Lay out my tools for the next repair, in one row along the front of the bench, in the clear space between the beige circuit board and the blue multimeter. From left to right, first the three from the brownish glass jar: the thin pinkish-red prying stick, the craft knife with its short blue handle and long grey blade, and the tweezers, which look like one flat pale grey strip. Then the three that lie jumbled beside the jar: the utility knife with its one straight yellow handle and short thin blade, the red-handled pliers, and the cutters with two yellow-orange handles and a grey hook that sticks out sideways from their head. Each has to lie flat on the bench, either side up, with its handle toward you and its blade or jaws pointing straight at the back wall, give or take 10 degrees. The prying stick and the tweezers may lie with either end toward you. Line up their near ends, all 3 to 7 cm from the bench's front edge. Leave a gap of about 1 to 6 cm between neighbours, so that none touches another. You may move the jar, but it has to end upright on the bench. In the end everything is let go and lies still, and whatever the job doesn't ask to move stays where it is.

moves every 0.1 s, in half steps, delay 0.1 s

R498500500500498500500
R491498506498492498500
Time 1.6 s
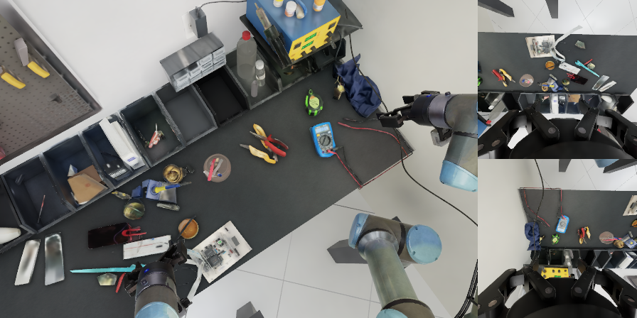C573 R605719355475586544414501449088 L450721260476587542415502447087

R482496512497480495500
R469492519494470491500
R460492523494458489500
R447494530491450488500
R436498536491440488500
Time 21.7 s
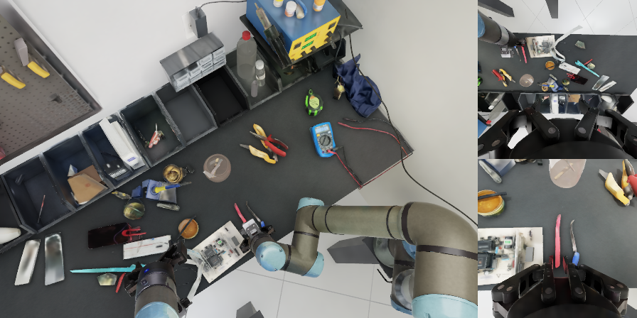C573 R515820279489595528584494554026 L450721260476587542415502447087

R489466523495508497500
R496486509
hold
hold
hold
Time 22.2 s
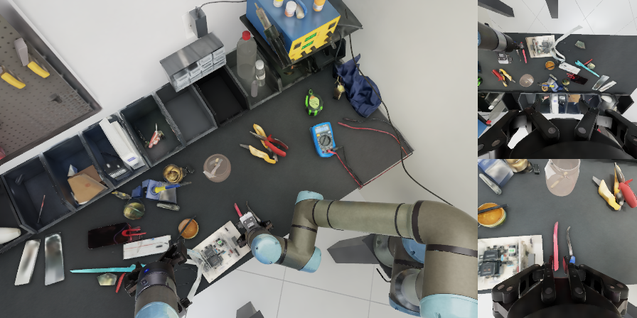C573 R513816281491596526586494551026 L450721260476587542415502447087

R493500506498504500500
R472498522490512500500
R445492551481524498500
R423486580471536496500
R410476605465546497500
R407466629458554497500
R415456645456560497500
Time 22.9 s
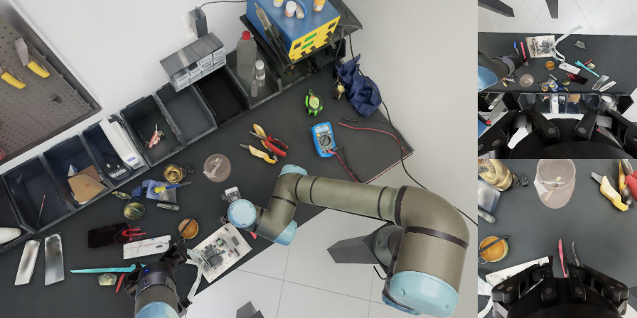C573 R499813297497600508596501529026 L450721260476587542415502447087

R426448659454562498500
R442442660455562500500
R459440652459558501500
R474442635465550501500
R486452605473538500500
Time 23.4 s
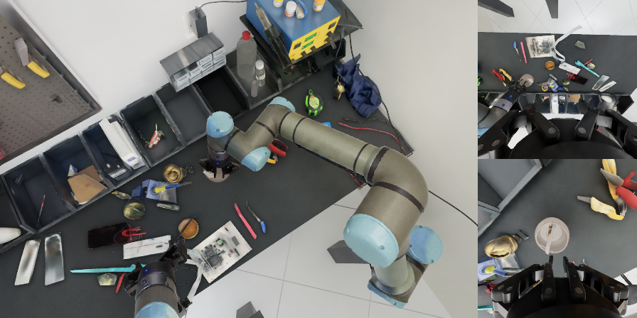C573 R484799334493596474598502478026 L450721260476587542415502447087

R492470569482524500500
R499488531492512500500
R500498508
hold
hold
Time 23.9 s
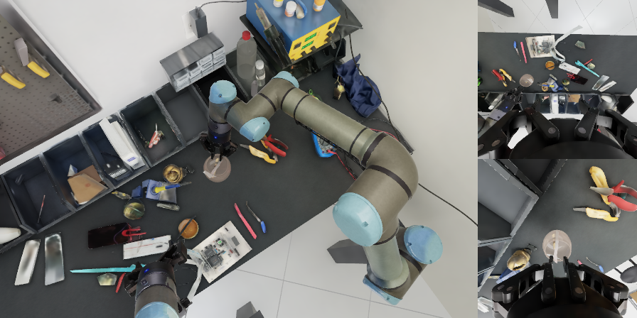C573 R483796342489594467595499468026 L450721260476587542415502447087

hold
R500508498
R497518495500504502500
R494528491
R494530489500506502500
R494528489500506500500
R496532489500506500500
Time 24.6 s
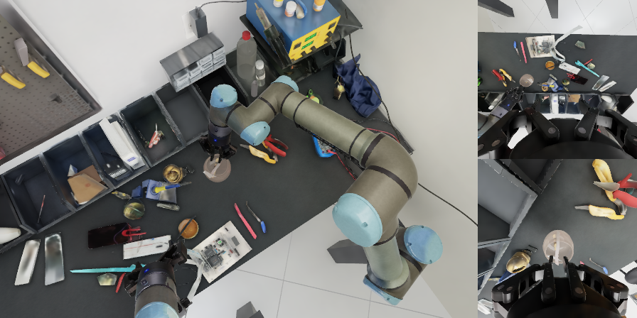C573 R482800341487594468593501464026 L450721260476587542415502447087

R494532489
R496532489500502500500
R496532489
R496530489
R496532489
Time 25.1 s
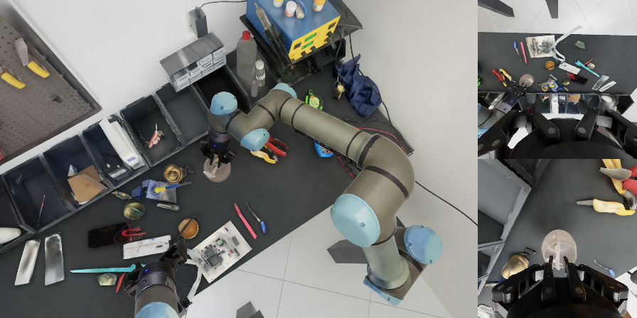C573 R481807339486594469593501463026 L450721260476587542415502447087

R496530489
R497530488
R496530489
R497530488
R496530489
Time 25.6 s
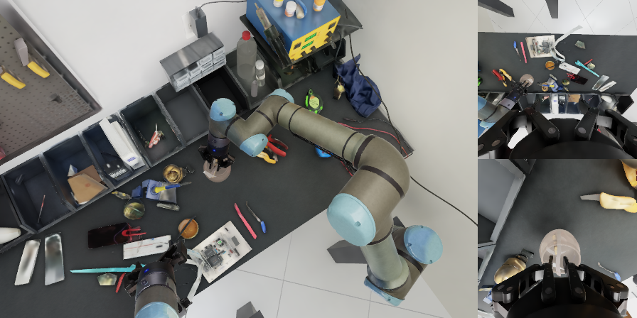C573 R480813337486594469593501463026 L450721260476587542415502447087

R498522492
R499516494
R499506496500500500475
R500504498500500500475
R500502498500500500476
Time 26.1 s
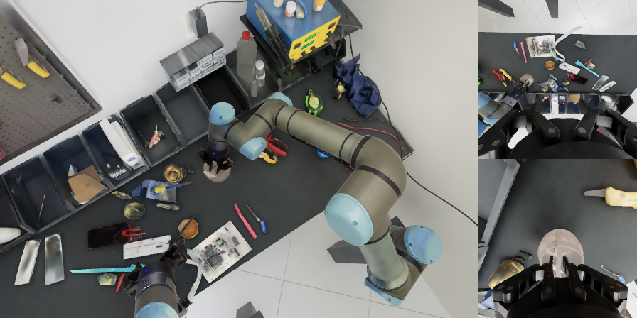C573 R479815336486594469593501463019 L450721260476587542415502447087

R502502498498500500488
R501488496498500500488
R499474494500500500488
R496440489
R492414483
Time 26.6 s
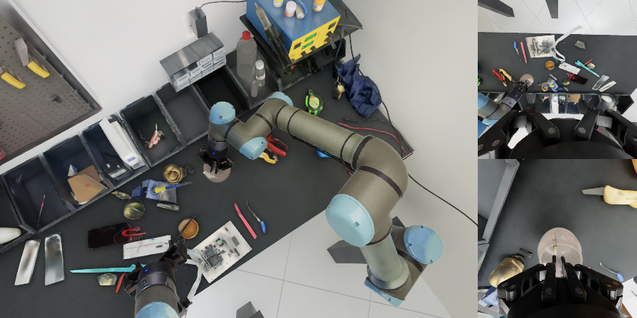C573 R479813335486594468593501463013 L450721260476587542415502447087

R495398477
R496398474
R519402465506488499490
R543408460511480496490
R539442471509482496490
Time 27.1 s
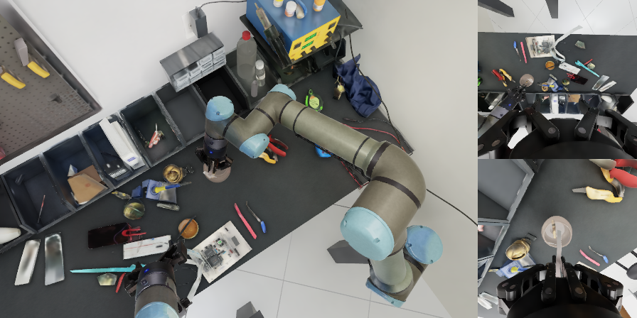C573 R480791329488595470594501466013 L450721260476587542415502447087

R518476488503494497490
hold
hold
hold
R503504497502498502490
R512516487507490503490
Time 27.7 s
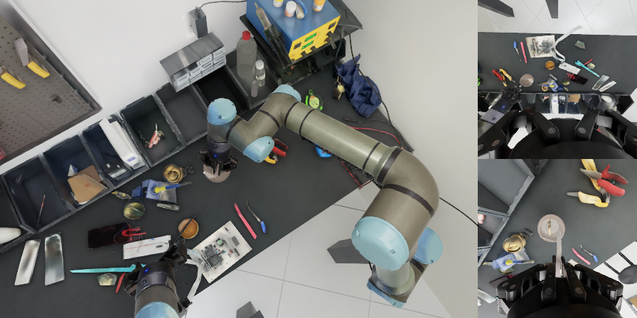C573 R484786327491596472596501471013 L450721260476587542415502447087

R527532472513478503490
R542544456519468504490
R558554447526460505490
R572562437530454506490
R588566432533448503490
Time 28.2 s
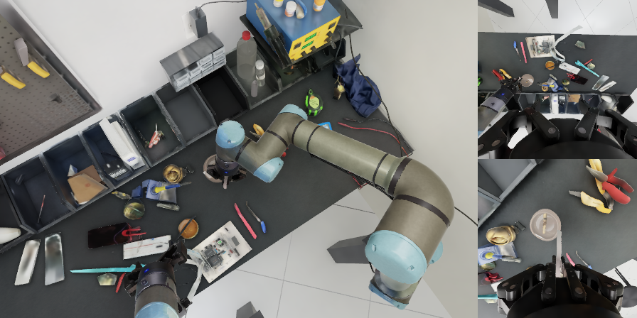C573 R492796319493598484600506492013 L450721260476587542415502447087

R599566429535446503490
R610562429535446501490
R612556431533450501490
R613548437533454499490
R607538444529458500490
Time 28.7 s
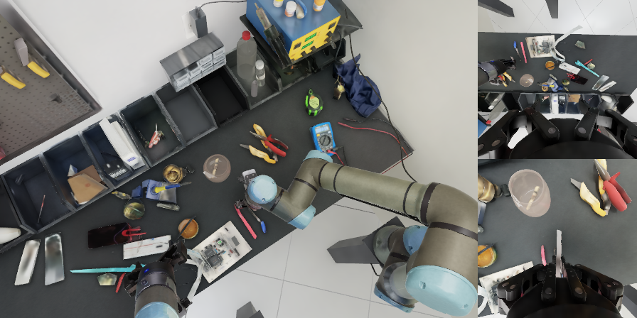C573 R518811301493599510593503537013 L450721260476587542415502447087

R595530455524464499490
R575520467518474498490
R547512480512484499490
R521504491506492499490
R503500497
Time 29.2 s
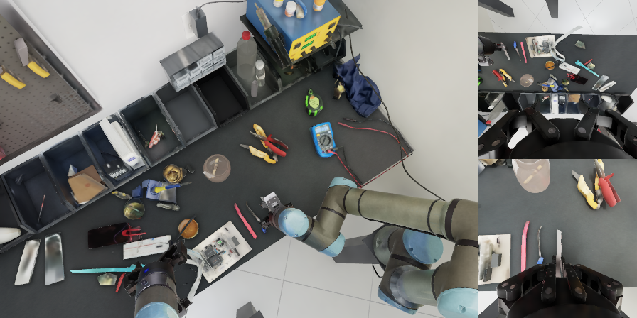C573 R533816295491597521584496554013 L450721260476587542415502447087

hold
hold
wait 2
R500510500498502502490
R500518500
R502526500
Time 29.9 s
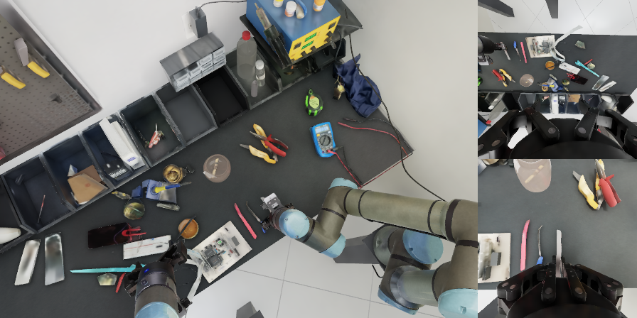C573 R533817295490597521584496554013 L450721260476587542415502447087

R502526500498502500490
R502528500
R502528500
R502526502
R502524502
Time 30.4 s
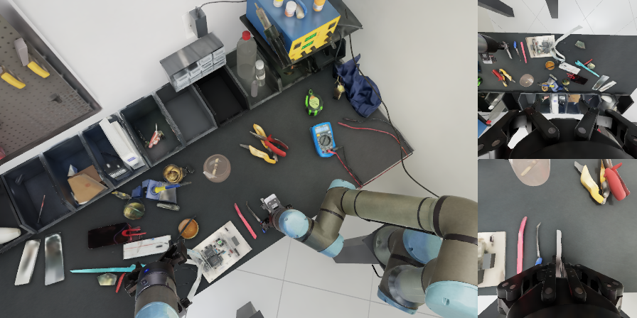C573 R533823294490597521584497554013 L450721260476587542415502447087

R500518502498502500514
R502512500498502500514
R502506500498500500514
R502502500500500500505
R501478504
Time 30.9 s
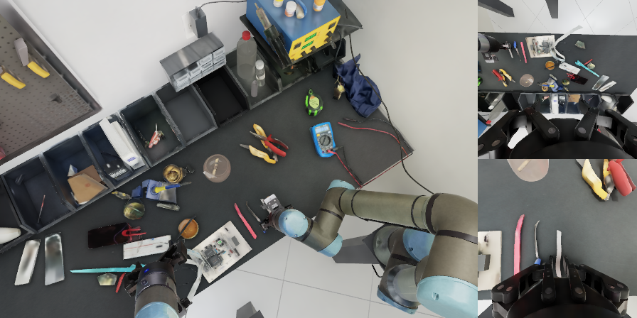C573 R533825295490598520584498554026 L450721260476587542415502447087

R500456508500498500500
R497432533495488507532
R500428555492478510532
R500450547494484510531
R500478518497492503517
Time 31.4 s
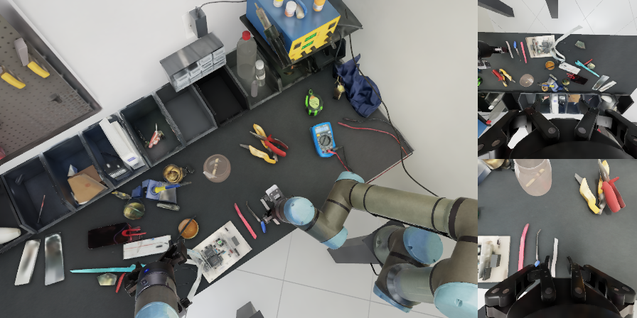C573 R533813302485598515579503561054 L450721260476587542415502447087

hold
hold
hold
R497500507
R493500524498496500500
R486498548494490499500
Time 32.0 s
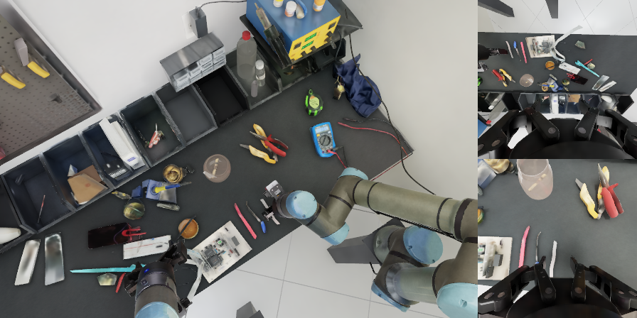C573 R533813302484598515579503562058 L450721260476587542415502447087

R481496574491486498500
R479494594487482499500
R482494614486478501500
R487492630485476505500
R493490639487476507500
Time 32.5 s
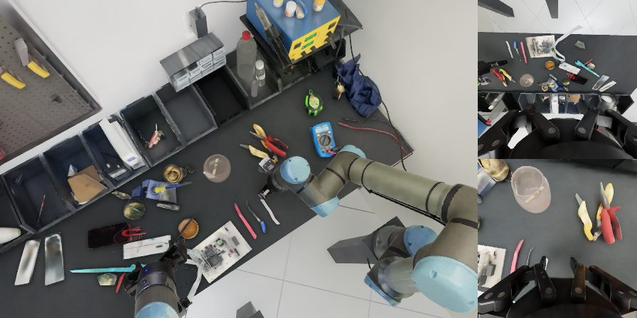C573 R529811325483598503568510572058 L450721260476587542415502447087

R503488645488478509500
R511486645488478513500
R520486641491480514500
R525488627493482516500
R527488607495486513500
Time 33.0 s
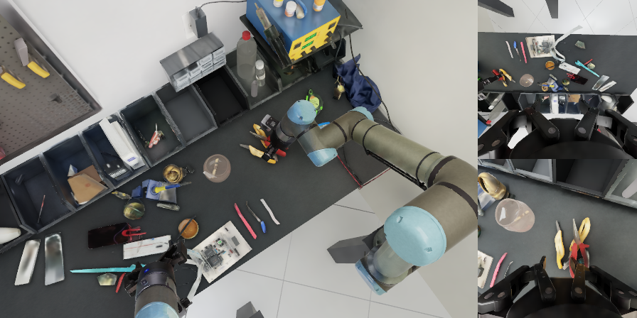C573 R531808357474596492554522581058 L450721260476587542415502447087

R524490583496488511500
R517494552497492507500
R507500523
R503500505
R500500500
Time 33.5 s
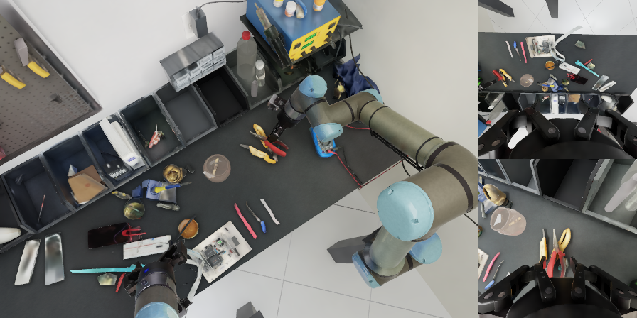C573 R535807368469594488548526584058 L450721260476587542415502447087

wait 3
R496510499
R493522497
R491530496
R492532493
R490530494
R490532494
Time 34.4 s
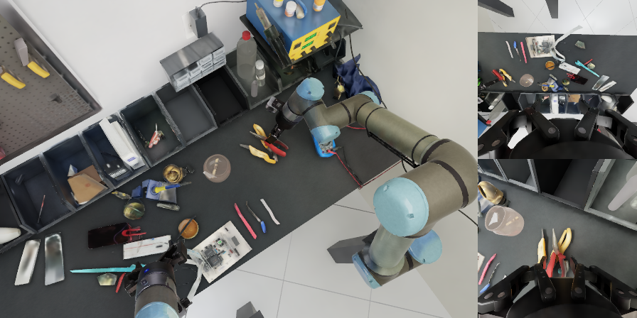C573 R533812368469594488548526584058 L450721260476587542415502447087

R490530492
R492530493
R490528494
R490530494
R492522493
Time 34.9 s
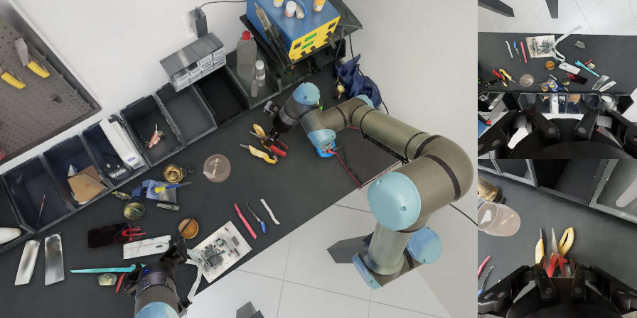C573 R531818367469594488548526584058 L450721260476587542415502447087

R497514495
R500506498500502500460
R500504498500502500460
R500502498500502500460
R499502496500500500460
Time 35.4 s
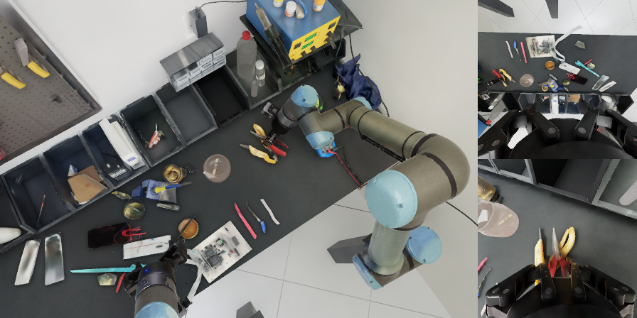C573 R530820367469594489549526583039 L450721260476587542415502447087

R499486496500500500462
R500470498500500498462
R507438486502506498462
R513418475505512495490
R513438475503510497490
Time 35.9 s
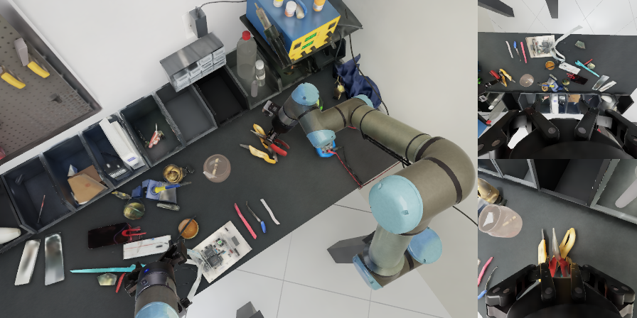C573 R531813366470595489551525582039 L450721260476587542415502447087

R506474489
hold
hold
hold
R506504489500502498490
R515512458501510494490
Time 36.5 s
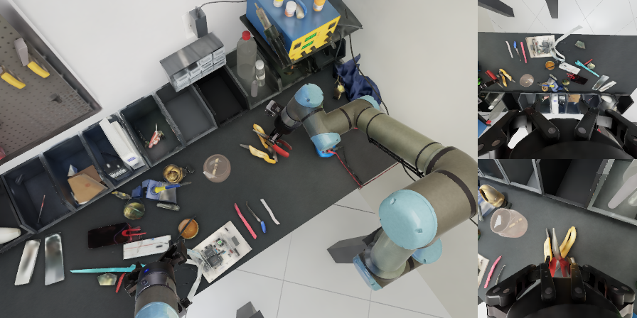C573 R532808363471595491553524581039 L450721260476587542415502447087

R533522415503520487490
R550530379506530482490
R564534361508536480490
R574536357510538481490
R576532369511536485490
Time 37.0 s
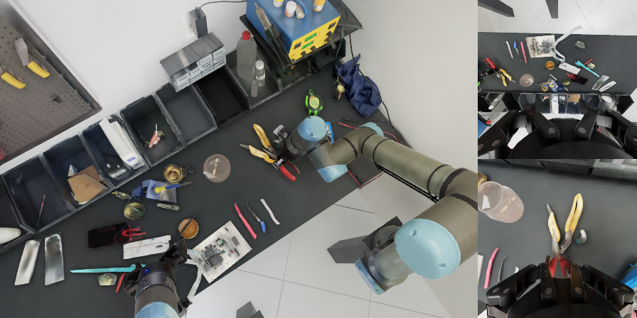C573 R544815337483598500573513567039 L450721260476587542415502447087

R569526395512530489490
R547516435509520494490
R520506471504510499490
R503500493
hold
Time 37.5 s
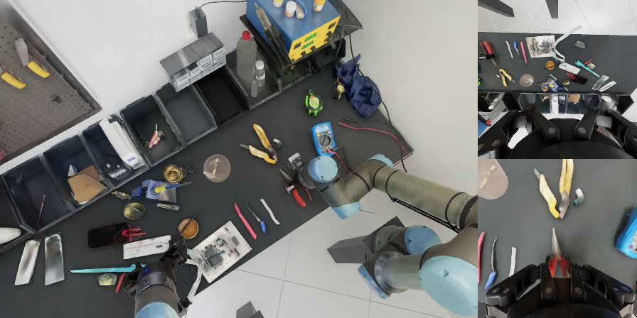C573 R554819323488599508582506556039 L450721260476587542415502447087

hold
hold
R500508500500502498490
R500516500498504498490
R500524500
R500524500
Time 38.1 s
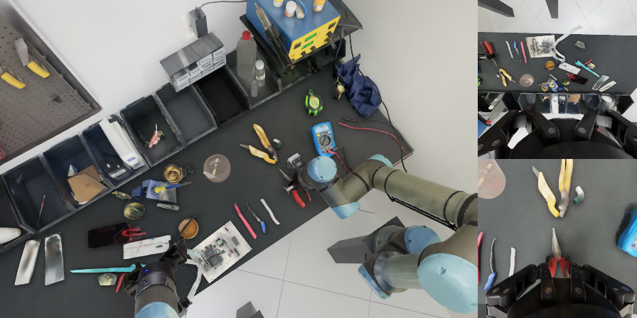C573 R553821323488599507583506555039 L450721260476587542415502447087

R502526500
R502526500498502498490
R500518500498502498514
R500510500498500500514
R498502502500500500514
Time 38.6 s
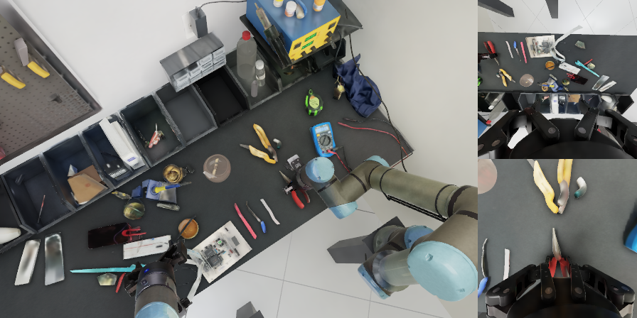C573 R554825323489599506584506554041 L450721260476587542415502447087

R500502500500500500509
R500480500
R502458500
R495434515497500495500
R487428527494500491500
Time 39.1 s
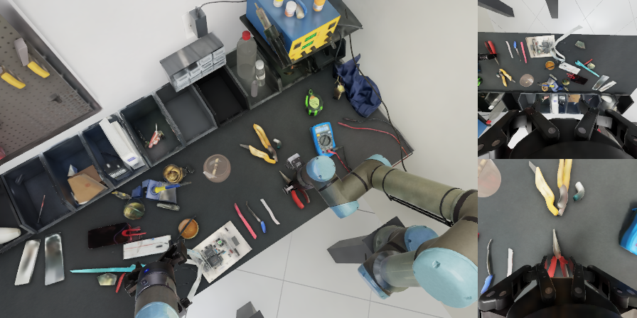C573 R554821323489599506584506554053 L450721260476587542415502447087

R487450527496500491500
R494478510
hold
hold
hold
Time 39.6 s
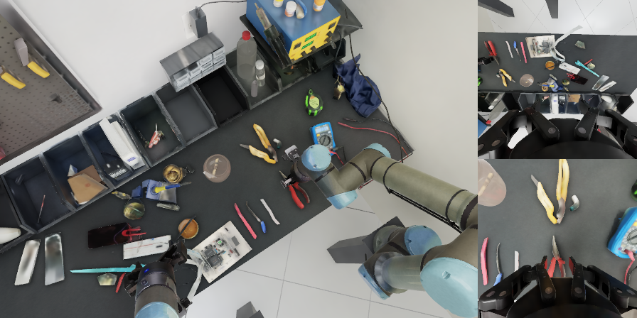C573 R552813326494600504584503554053 L450721260476587542415502447087

R492498512
R476494540
R452490580497500497500
R433490615
R421492638496500493500
R419500646497500495500
